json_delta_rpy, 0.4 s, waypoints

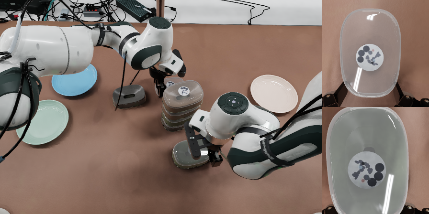R 280 -179 4, 0 0 -100, 97 22 0, 82. L 562 9 8, 0 0 -100, -97 -25 0, 80. Camera 0 0 802, 51 0 -86, 1 -100 1

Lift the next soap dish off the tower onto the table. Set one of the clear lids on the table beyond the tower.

{"right": {"position": {"x": -0.2, "y": 0.1, "z": 0.2}, "rotation": {"roll": -0.1, "pitch": 0.3, "yaw": 0.0}, "grip": 1.00}, "left": {"position": {"x": -0.5, "y": 0.5, "z": -0.2}, "rotation": {"roll": -0.4, "pitch": 0.3, "yaw": -0.1}, "grip": 1.00}}
